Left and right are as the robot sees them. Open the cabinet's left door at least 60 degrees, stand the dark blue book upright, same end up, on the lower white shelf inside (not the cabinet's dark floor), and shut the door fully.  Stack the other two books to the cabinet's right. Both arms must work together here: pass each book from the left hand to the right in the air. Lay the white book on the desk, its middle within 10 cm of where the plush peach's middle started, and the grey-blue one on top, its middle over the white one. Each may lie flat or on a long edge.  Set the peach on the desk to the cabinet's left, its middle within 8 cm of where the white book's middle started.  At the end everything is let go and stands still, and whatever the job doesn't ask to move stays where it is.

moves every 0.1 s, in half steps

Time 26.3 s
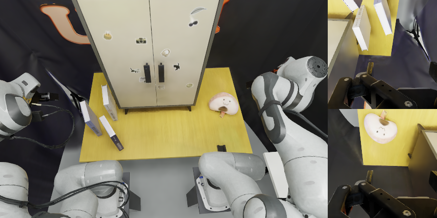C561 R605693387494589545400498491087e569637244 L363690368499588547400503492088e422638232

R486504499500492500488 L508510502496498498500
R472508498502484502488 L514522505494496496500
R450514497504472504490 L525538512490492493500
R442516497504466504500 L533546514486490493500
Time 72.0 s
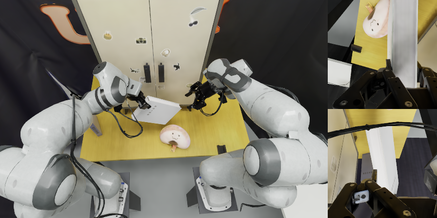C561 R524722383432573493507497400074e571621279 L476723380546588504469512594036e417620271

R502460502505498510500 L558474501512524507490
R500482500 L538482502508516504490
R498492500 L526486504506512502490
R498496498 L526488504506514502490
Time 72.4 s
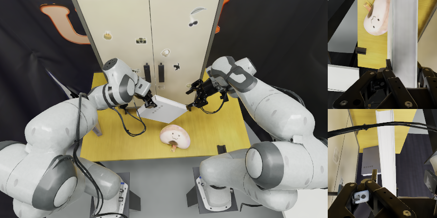C561 R524718383430571494507499400074e572621277 L484720380544590503481506598036e418620272

R498496498 L532484502504514502490
L526488502504510502490
L514490503502506502490
L514492503502506502490
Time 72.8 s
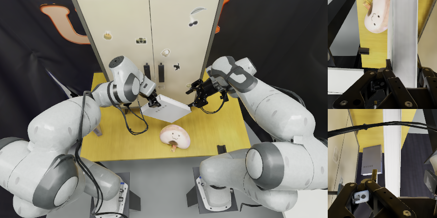C561 R524718383430571494508499400074e572622277 L489718380543590503488503599036e419620274

L514492503502506502490
L516492503502506502490
L514492501502506502490
L514492501502506500490
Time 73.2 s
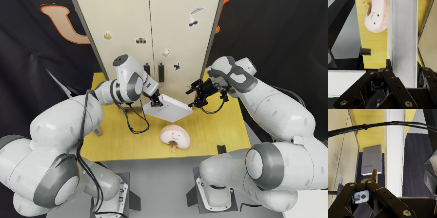C561 R524718383430571494508499400074e572622277 L492717380541591502492501600036e419620274

L508494502
L504496502
L500496502
L500496502
L500496502
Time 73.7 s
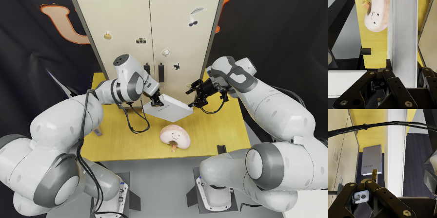C561 R524718383430571494507499400074e572622277 L492717380542591502493501600036e419620275

hold
hold
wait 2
R492510500
R482518497500500498500
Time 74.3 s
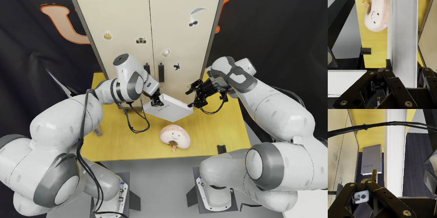C561 R523719382430571494508499400074e572621277 L492717380542591502493501600036e419620275

R468534496500500496500
R462538498500500494500
R474528500
R480520503
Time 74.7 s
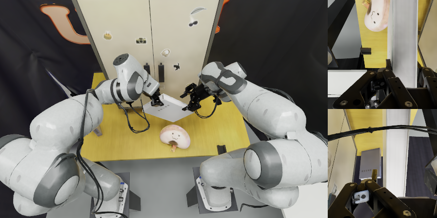C561 R517725381432573494508499400074e571621279 L492717380542591502493501600036e419620275

R482518503
R478526501
R482522503
R488514503
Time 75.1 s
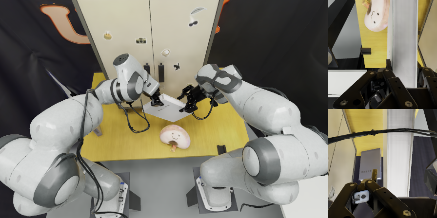C561 R514728381432573494508499400074e571620282 L492717380542591502493501600036e419620275

R490512503
R490512501
R490514501
R490512501
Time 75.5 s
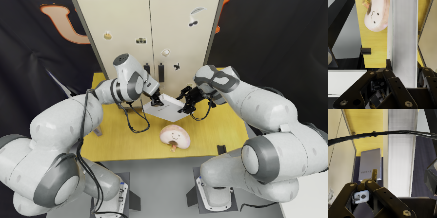C561 R512730381432573494508499400074e570620283 L492717380542591502493501600036e419620275

R494508504500500500460
R498504504500500500460
R500502504502500500460
R500502502502500500460
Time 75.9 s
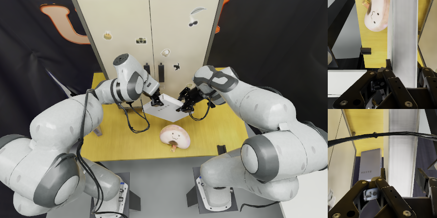C561 R511731381432573494508499400051e570620284 L492717380542591502493501600036e419620275

R498504502500500500460
R498502500500500500460
R496502498498500500464 L500500504
R498502498500500500464 L500500504
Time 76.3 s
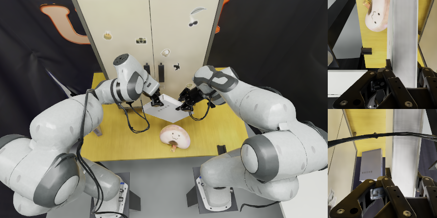C561 R511731381432573495507499400036e570620284 L492717380542591502494501600036e419620275

R498502498500500500464 L500500504
hold
hold
hold
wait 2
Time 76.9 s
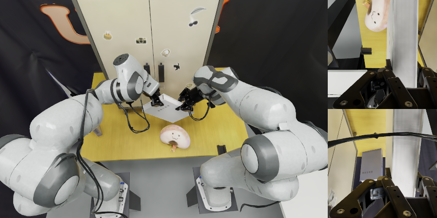C561 R511731381432573495507499400036e570620284 L492717380542591502493501600036e419620275

L500500502502500500540
L500498502502500500540
L500498502502500500539
L498500496498500502530
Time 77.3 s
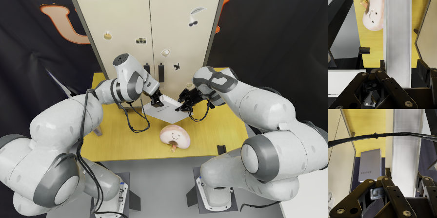C561 R511732380432573494507499400036e570620284 L493716381542591503493500600058e419620274

R502496506 L492488494498500502521
R502496504 L486474495500500502513
R516498503 L472456496
R530500504 L462448496498496502500
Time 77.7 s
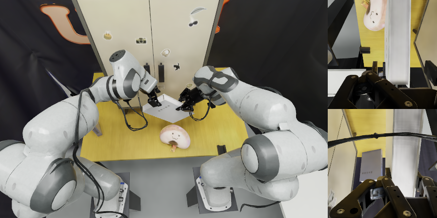C561 R513732381432573495507499400036e570620284 L489710380541591504492500600075e418620271

R552502501496502502490 L446462499496488502500
R562504500492506502490 L438478500494482504500
R568512500486512501490 L432508502494476504500
R564518500482516503490 L434520504494474506500
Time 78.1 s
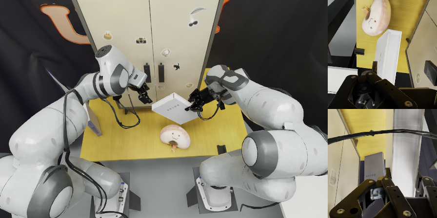C561 R526733381430571495499492400036e571620285 L476707381539592506477504597075e416621265

R560526498476518505490 L436528504494472506500
R562528496474522504490 L437526508494472506500
R560528496472524504490 L436526506494472504500
R558528493472524504490 L436528506494472504500
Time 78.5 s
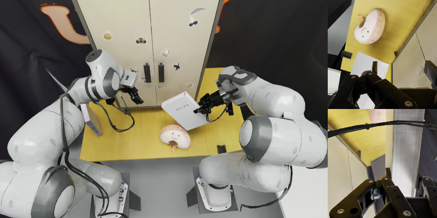C561 R539740380427568494482472406036e571620292 L462712383535593509456508590075e417622263

R558528493472524504490 L436528506494472506500
R560528496472524504490 L438526506494472506500
R560526496474524504490 L438526506494472506500
R560528496474524504490 L435528508494472506500
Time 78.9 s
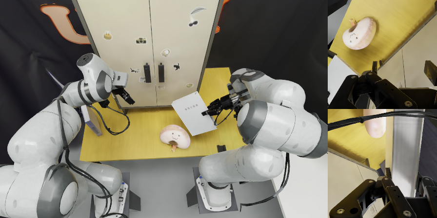C561 R551746379423564495466453418036e571620302 L449718385530595511438510577075e418622263

R560530498474524506490 L435528508494472506500
R558530499473524508490 L435526508494472506500
R558532503475526511490 L435528508494472506500
R556532503479528511490 L437528508494472504500
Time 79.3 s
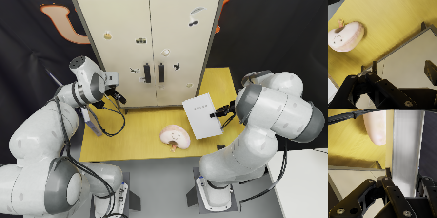C561 R564753379419559499455437437036e573623315 L435723387524596513422511561075e420621265

R556534507483530513490 L437528508492474504500
R556534509483530515490 L435528508492474506500
R553538513485530515490 L435526508494472506500
R553540515489530515490 L437526508494472506500
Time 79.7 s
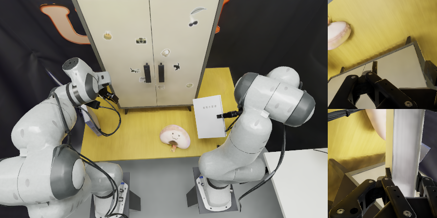C561 R576761381415551512449425457036e577629330 L422729389519598512411512543075e421620271

R551538519491532517490 L436528506494472506500
R551538519491532519490 L435528510492472506500
R549540525491532517490 L437528510492472506500
R544540529491532515490 L437526510494472506500
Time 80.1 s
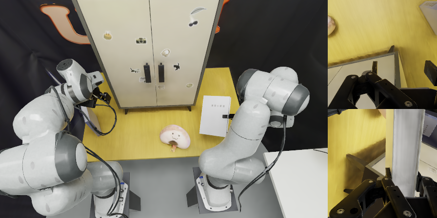C561 R587769385414542530451417475036e585639342 L408734391513599510403511522075e421619278

R542540533491532515490 L435526508494472506500
R544540535491532515490 L436526506494472504500
R542542541493532516490 L435526510492474504500
R540540542491534514490 L437526510492474506500
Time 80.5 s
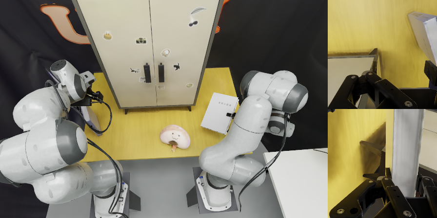C561 R597777392420536548456411493036e592649349 L394740392509599507400509501075e420619286

R537540544491534514490 L437526510492472506500
R537540544491532514490 L437526508494472506500
R537542544491532514490 L435526508494472504500
R539542544491532514490 L435528508494472506500
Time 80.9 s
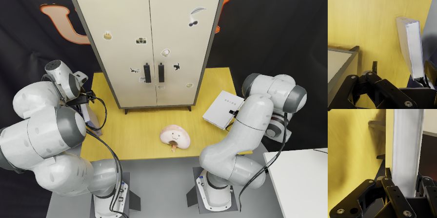C561 R605786401431532565465407509036e598656353 L381745394504600504402505478075e417620295

R538540542491534514490 L437526510492474506500
R534538540493530512490 L445524509494476504500
R521526525496518506490 L464514506496484502500
R517520521496514506490 L478508501496492502500
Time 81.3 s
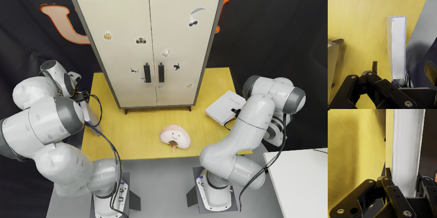C561 R611792408442531575474405519036e601662355 L371749395502600501407502464075e413622303

R519516523496516508490 L488504501498494502500
R517522521496516506490 L486506501498494502500
R513520515496512506490 L486506499498494502500
R511512513498510504490 L490504499
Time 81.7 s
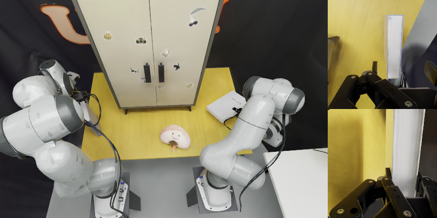C561 R615796411448531580480405524036e602664355 L368750396501600500408500460075e413622305

R509508511498508504490 L496502500
R506512506498508504490
R506512508498506502490
R507512510498506502490
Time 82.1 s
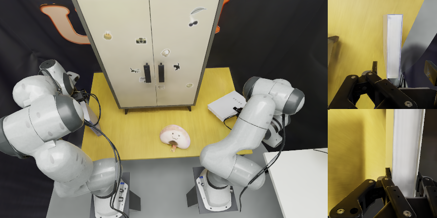C561 R617797413452532582483405527036e602665356 L368750396500600500408500460075e413622305

R507510510498506504490
R504506506
R500504502
hold
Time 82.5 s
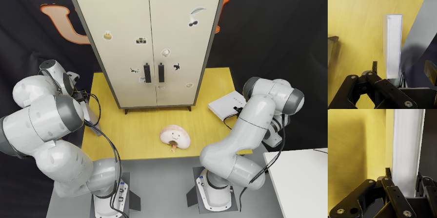C561 R617798414453532583485405528036e602666356 L368750396500600499408500460075e413622305

hold
hold
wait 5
R496510506 L498512502
R493520514 L498526502
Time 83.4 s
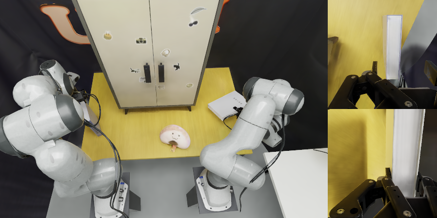C561 R617799415453531583485405528036e603667356 L368752395500600499408500460075e412623306

R484534527 L498546504
R482542533 L500556506
R482550535 L500560506
R484552531 L500560506
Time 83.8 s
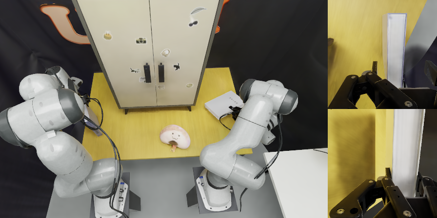C561 R613808421453531583485405528036e603674360 L368764396500600499408500460075e410626314

R491550521 L500556506
R493546514 L500554504
R500536506 L500548504
R502528502 L498546504
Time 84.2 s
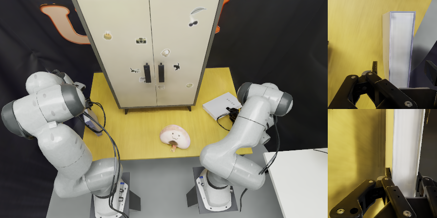C561 R612817424453531583485405528036e603682362 L368775396500600499408500460075e408630321

R502514500500500500540 L500538504
R500510498500500498540 L500532504
R498510500492500494540 L500516502502500498460
R498510504485500491540 L500504502500500498460
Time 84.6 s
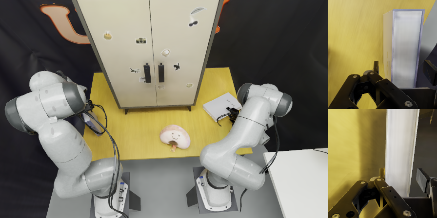C561 R612820424454534582483406530058e603683363 L368780396501600499408500460067e406632325

R494510506475500486533 L498498502500500500460
R494508506469500482524 L500500502500500500460
R496512502465500480514 L500502500500500500460
R496514502465500482500 L500502500500500500460
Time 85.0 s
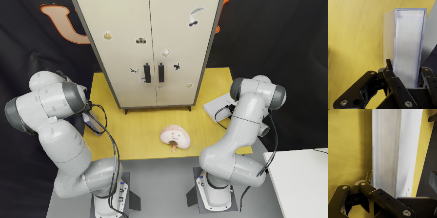C561 R611822425460557572472418550087e592675365 L367780396501600499408500460035e406632325

R500516496467500482500 L500502502502500500465
R503516490467500482500 L500502502502500500465
R510502469475496484500 L500488502502500500465
R515488451485492487500 L502474500
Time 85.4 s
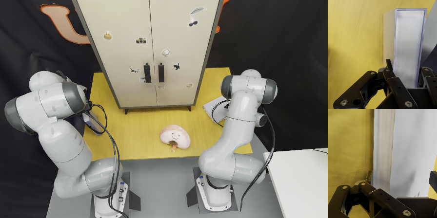C561 R612825423467574558463433564087e583671367 L367780397501600499408501460035e406632325

R495466452498482492500 L512450499498496498490
R470450466508472492500 L522436495496492496490
R453442481508470492500 L536440494496488492490
R455446475507472490500 L549452491497484490490
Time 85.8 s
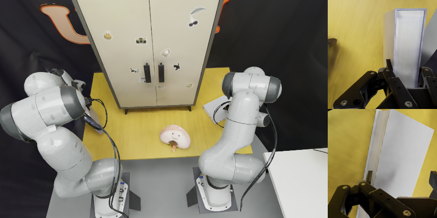C561 R608816416462575555448434555087e581662364 L371769396504600498411503455035e409627317

R457448475508470492500 L561468490495480488490
R459448476508470492500 L564470494495480486490
R461446476508472492500 L564474494495480486490
R455444477508472492500 L563472492495478486490
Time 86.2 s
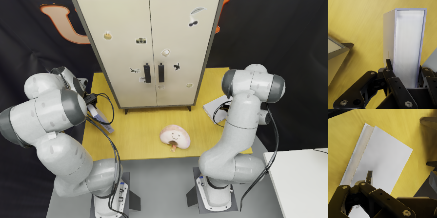C561 R598804412454573550433434535087e577651357 L386763394516599495421510440035e413624312

R455446475510470493500 L565472490495478486490
R459448476510470493500 L567472492495478486490
R459448476512472495500 L565472492495478486490
R457446475512472495500 L567472492495480486490
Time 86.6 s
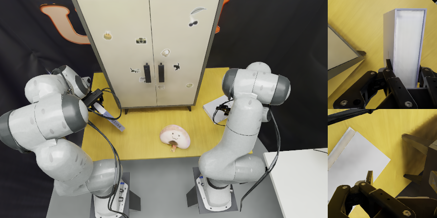C561 R590794409448572547425436516087e575643350 L398759393525597495432514428035e415623307

R457448475512472495500 L565472492495478486490
R457448477514472495500 L565474492495478486490
R457448477516472495500 L565474492497478486490
R457448475516472497500 L567472492497476486490
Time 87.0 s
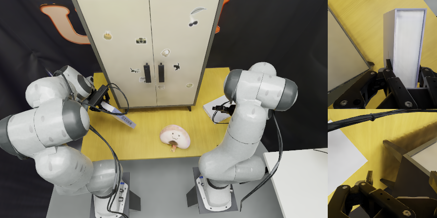C561 R579782404441568543422439489087e572634340 L413753391537593497449518416035e418621301

R457446477516472497500 L565470490497476486490
R457446477518472497500 L565472490497476488490
R457448477518472499500 L565472490499474488490
R457450477518472501500 L565474490499472488490
